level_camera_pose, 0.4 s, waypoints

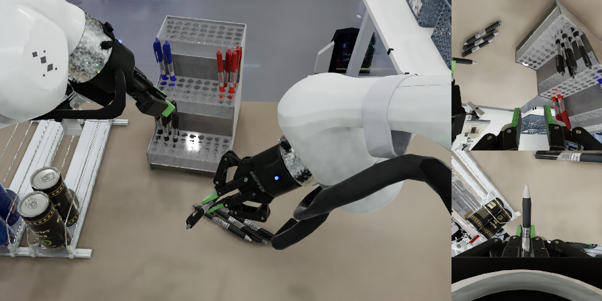R -10 574 367, -75 66 -1, 54 60 -59, 10. L -97 466 501, 51 81 29, -52 2 86, 33. Camera 719, 2 76 65, 100 -2 0
R497644342425566499554560441010 L476616375551581529448502586033

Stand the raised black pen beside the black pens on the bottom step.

R493632351402521499507528404000 L482606357552582526454501589034
